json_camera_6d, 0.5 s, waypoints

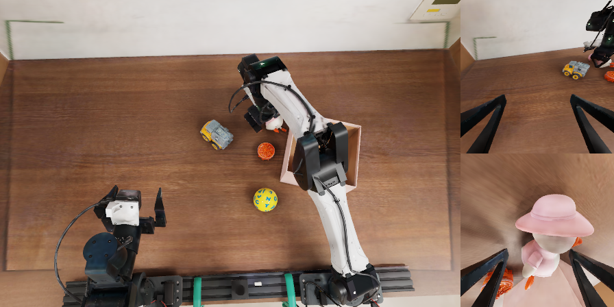R 130 -107 857, 27 29 92, 81 -58 -5, 93. L -219 91 647, 0 -78 63, 99 6 8, 99. Camera 794, 0 -36 -93
{"right": {"position": [0.130, -0.107, 0.857], "rotation": [-0.521, -0.756, 0.396, 0.810, -0.585, -0.050], "gripper": 0.093}, "left": {"position": [-0.219, 0.091, 0.647], "rotation": [0.104, -0.625, -0.774, 0.995, 0.065, 0.081], "gripper": 0.099}}

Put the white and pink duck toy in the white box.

{"right": {"position": [0.133, -0.108, 0.859], "rotation": [-0.515, -0.755, 0.406, 0.813, -0.580, -0.047], "gripper": 0.094}, "left": {"position": [-0.219, 0.091, 0.647], "rotation": [0.104, -0.625, -0.774, 0.995, 0.065, 0.081], "gripper": 0.099}}
